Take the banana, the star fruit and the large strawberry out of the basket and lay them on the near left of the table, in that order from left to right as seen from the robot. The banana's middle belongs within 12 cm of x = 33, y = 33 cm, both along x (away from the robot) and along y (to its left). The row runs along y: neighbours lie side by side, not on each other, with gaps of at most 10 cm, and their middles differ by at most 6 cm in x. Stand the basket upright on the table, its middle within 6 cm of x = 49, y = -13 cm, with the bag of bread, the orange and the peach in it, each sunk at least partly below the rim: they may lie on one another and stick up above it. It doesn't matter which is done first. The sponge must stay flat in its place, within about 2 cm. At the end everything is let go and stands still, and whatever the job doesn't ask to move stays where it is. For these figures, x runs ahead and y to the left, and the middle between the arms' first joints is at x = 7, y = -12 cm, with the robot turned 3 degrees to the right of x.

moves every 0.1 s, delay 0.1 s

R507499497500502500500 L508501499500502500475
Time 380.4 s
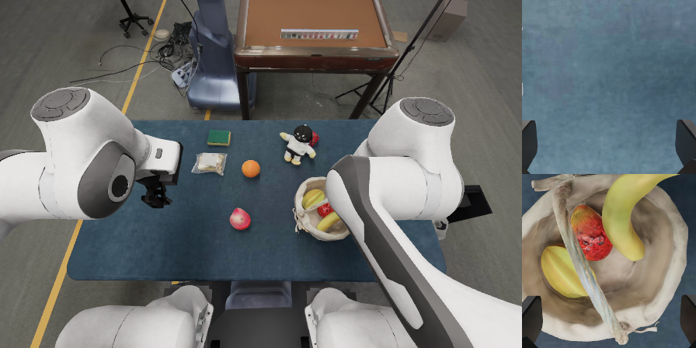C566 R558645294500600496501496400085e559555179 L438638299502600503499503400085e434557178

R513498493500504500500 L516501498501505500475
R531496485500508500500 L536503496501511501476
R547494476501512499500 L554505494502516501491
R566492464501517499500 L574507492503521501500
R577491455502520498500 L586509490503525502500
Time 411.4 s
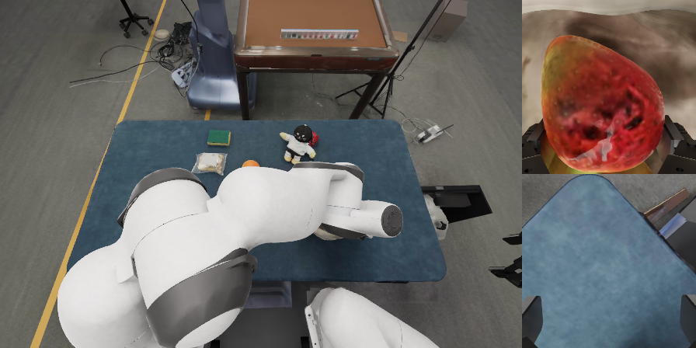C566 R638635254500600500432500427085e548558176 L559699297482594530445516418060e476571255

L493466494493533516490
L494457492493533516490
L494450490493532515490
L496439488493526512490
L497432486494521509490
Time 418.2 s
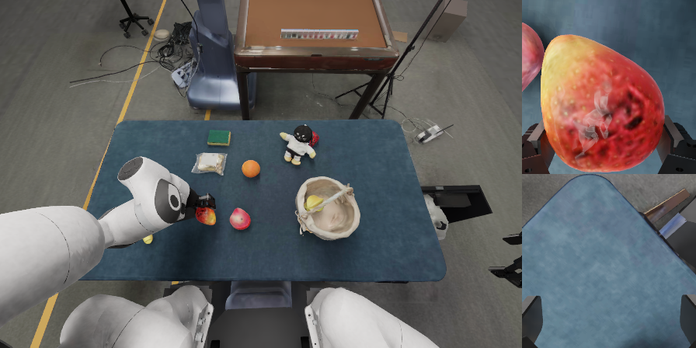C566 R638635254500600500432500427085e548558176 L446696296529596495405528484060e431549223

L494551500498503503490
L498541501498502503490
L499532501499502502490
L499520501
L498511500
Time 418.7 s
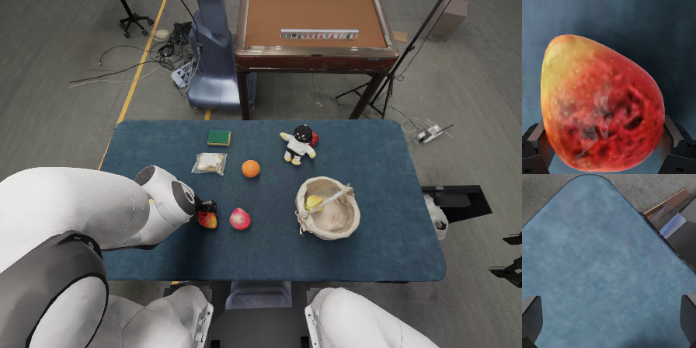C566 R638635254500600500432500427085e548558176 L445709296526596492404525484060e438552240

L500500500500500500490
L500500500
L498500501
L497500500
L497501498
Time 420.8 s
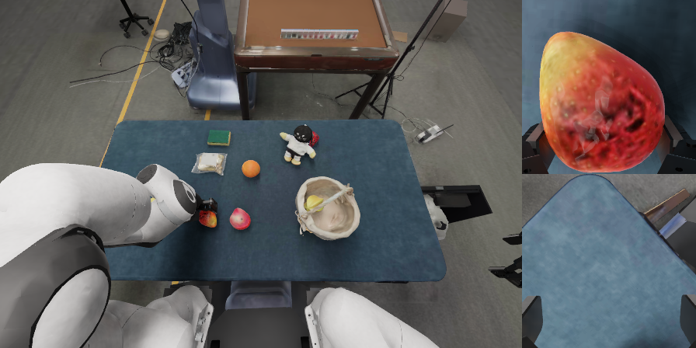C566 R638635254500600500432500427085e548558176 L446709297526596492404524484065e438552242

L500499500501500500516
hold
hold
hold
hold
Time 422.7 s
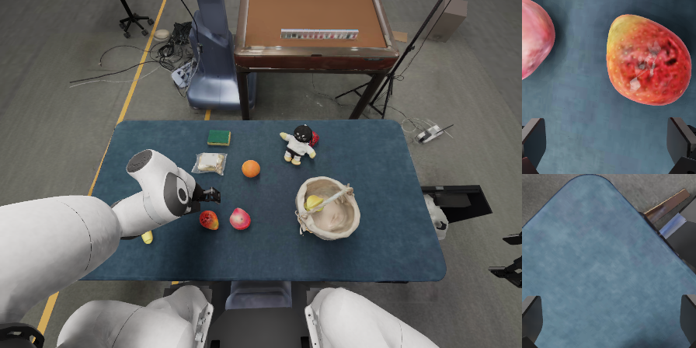C566 R638635254500600500432500427085e548558176 L456688300525597497405524482075e434548218

L582460484501493509500
L581461486501493509500
L579461490502492509500
L578460494502492509500
L578459496502492509500
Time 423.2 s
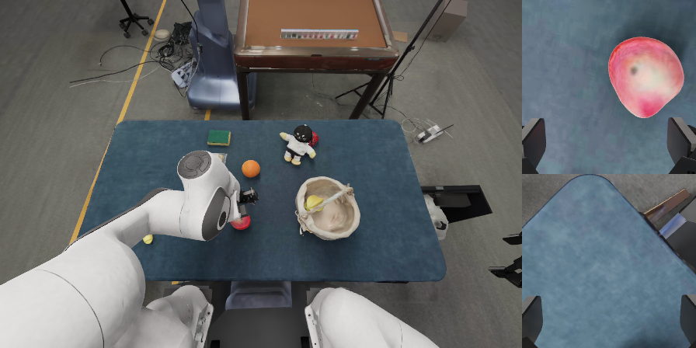C566 R638635254500600500432500427085e548558176 L488674295515599503405516475075e437549204

L579459497502491508500
L580460498502491508500
L581461498501491508500
L583464500501491509500
L585467503500491509500
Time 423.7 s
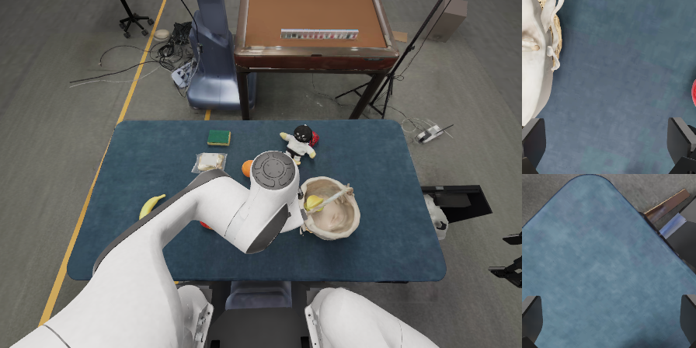C566 R638635254500600500432500427085e548558176 L519657290506599511406510467075e442549203

L587469506500491508500
L585474509499490507500
L581479511499490506500
L571488513499491506500
L563496514498492505500
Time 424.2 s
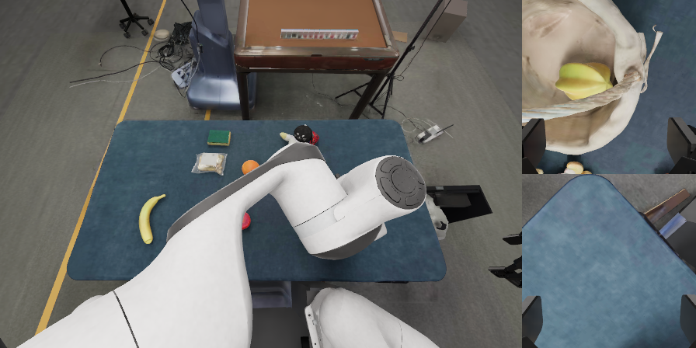C566 R638635254500600500432500427085e548558176 L548645287497598518408505460075e450550217

L548505514498493504500
L536510513498493503500
L522511512498495503500
L511508511499495503500
L505504511500496503500
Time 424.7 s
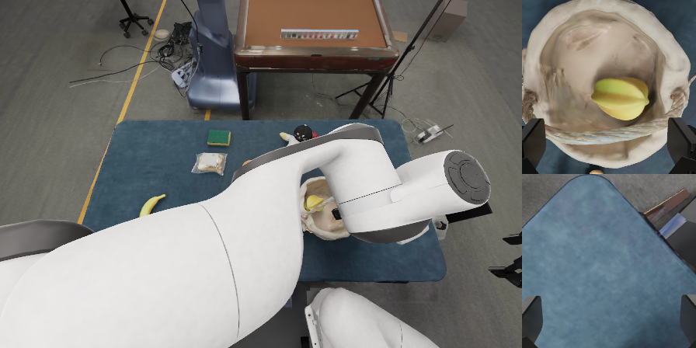C566 R638635254500600500432500427085e548558176 L561646287495599515410502457075e456553232

L502501512501496503500
L501500511501497503500
L501501511501497502500
L502502509500497502500
L502504507
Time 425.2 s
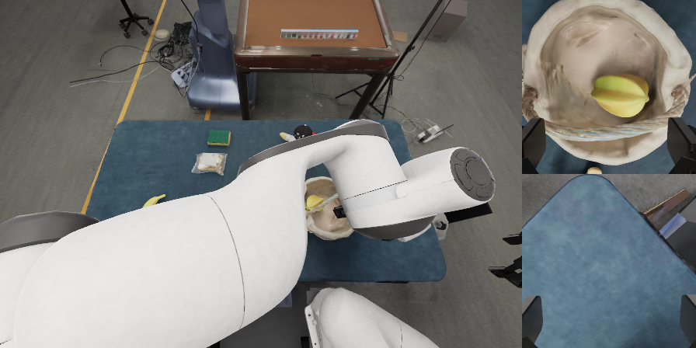C566 R638635254500600500432500427085e548558176 L561645289493598516411501455075e457554235

L502504504
L502503502
hold
L499498499
L498496499
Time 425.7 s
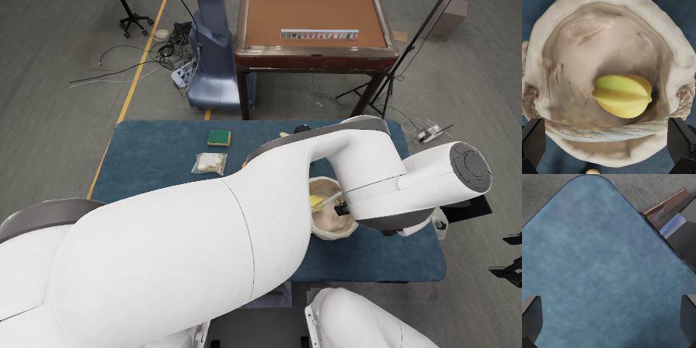C566 R638635254500600500432500427085e548558176 L562647290492599514411499454075e459555238

L498496499
L497497500
L497498500
L496498500
L496498500
L496498500
L496498500
L497499500
L497500499
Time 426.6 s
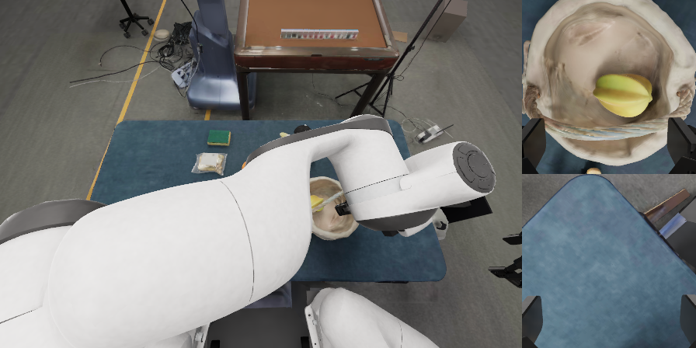C566 R638635254500600500432500427085e548558176 L562646290492599515411500454075e459555237

L497501499
L498502499
L499501499
hold
hold
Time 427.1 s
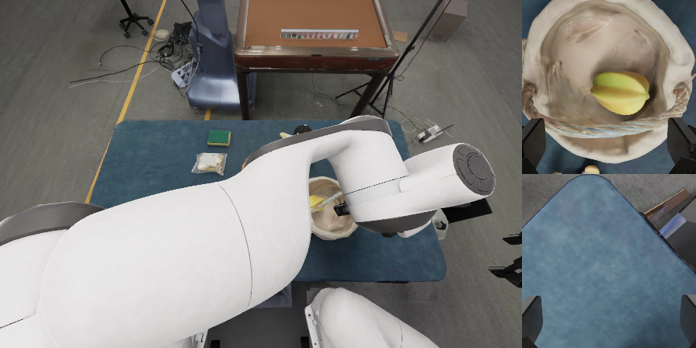C566 R638635254500600500432500427085e548558176 L561646290491598515411499454075e459554237

hold
L501508499500501501500
L501515498501502503500
L500534496502505507500
L502551494503506511500
L504566494502507514500
L507576496501507515500
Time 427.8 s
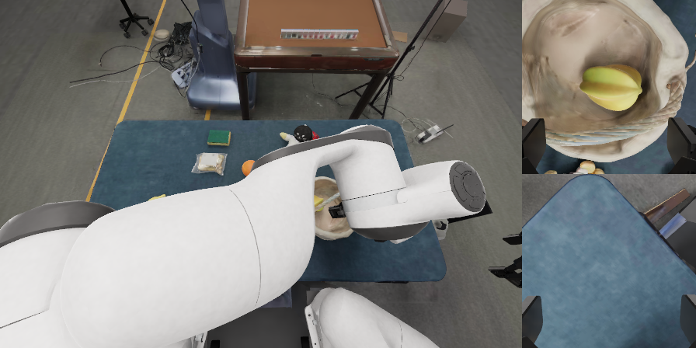C566 R638635254500600500432500427085e548558176 L558655289483596521409493458075e461556239

L506577503502504514500
L505574510503500513500
L504565516507493509500
L504556520510488506500
L504545520513483502500
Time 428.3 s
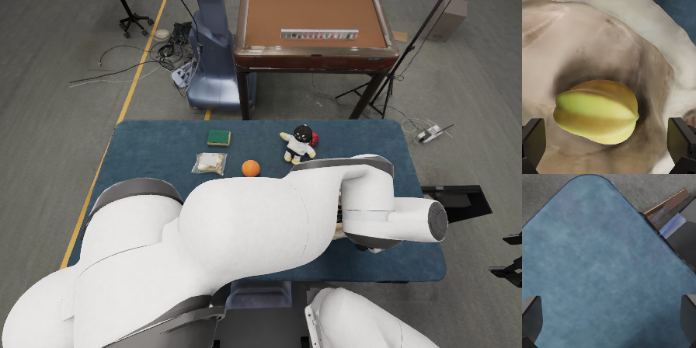C566 R638635254500600500432500427085e548558176 L555678291470591527411483458075e470564248

L504536518514480499500
L505529516514479496500
L505524514514479495500
L506522513513479493500
L507522512513479492500
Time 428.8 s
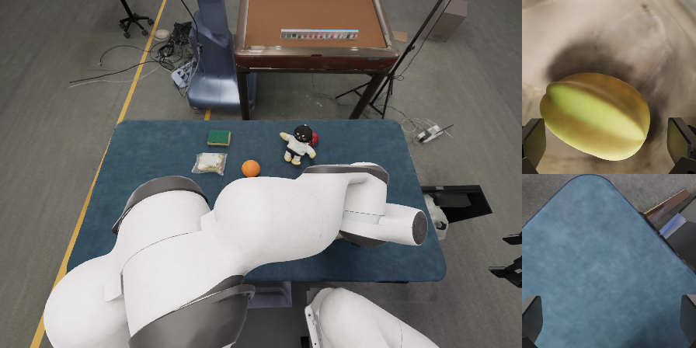C566 R638635254500600500432500427085e548558176 L552688297464586535426496433075e476569250

L507523511512480491500
L505524510511481490500
L505524509510481490500
L504523508510482490500
L502521507510482490500
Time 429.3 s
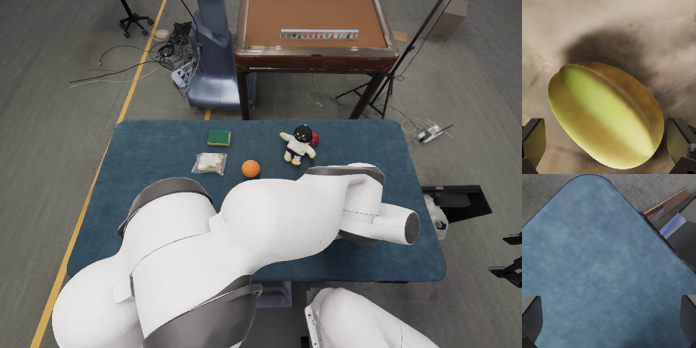C566 R638635254500600500432500427085e548558176 L551691300464585538447515417075e478570250

L501522506510483490500
L500523505510483489500
L501526507511482487500e506510509
L500500500500500500500
L500500500500500500500
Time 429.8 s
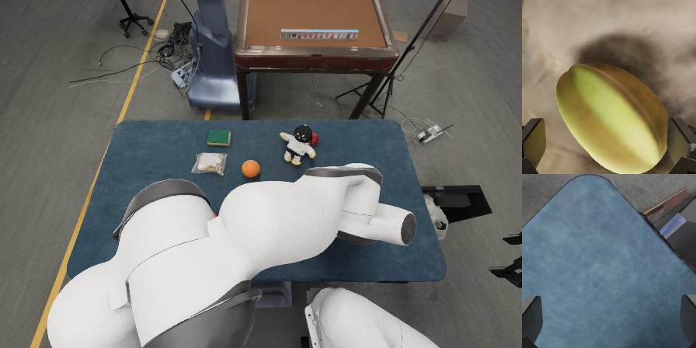C566 R638635254500600500432500427085e548558176 L549690301463584540460524412075e477569249

L504497498
L504497498
L504497498
L503497498
L503497499
L502498500
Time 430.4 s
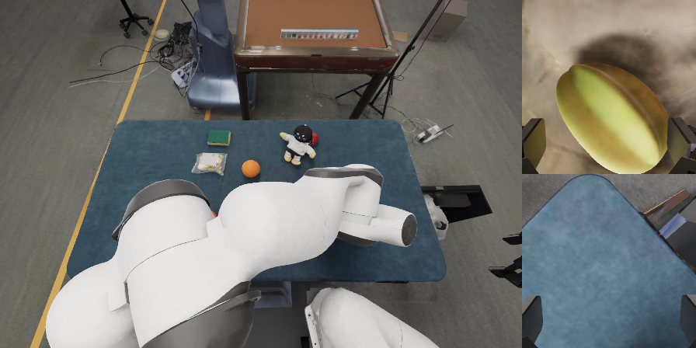C566 R638635254500600500432500427085e548558176 L549690300464584540460525412075e477569249

L501498501
L501499502
L502500503
L502500502
L502501501
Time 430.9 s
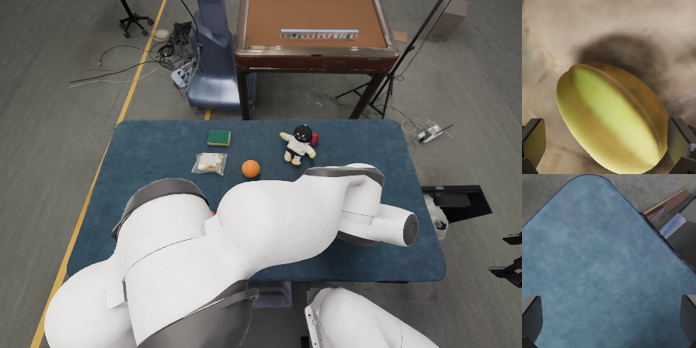C566 R638635254500600500432500427085e548558176 L549689300463584539460524412075e477569249

L501502500
L501502500
L501502500
L501505500
L502508501
L502508500
L503511501
L503514501
L504513501
